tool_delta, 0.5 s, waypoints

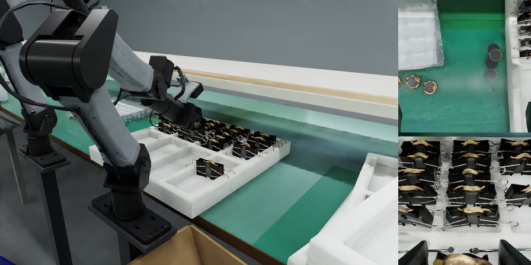R -15 266 795, 53 57 63, 76 0 -65, 56. L -338 77 1059, 34 87 35, 75 -2 -67, 98. Camera 400, 0 35 94, 100 0 0

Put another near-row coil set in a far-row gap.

R580610598499525497489 L500500500500500500500
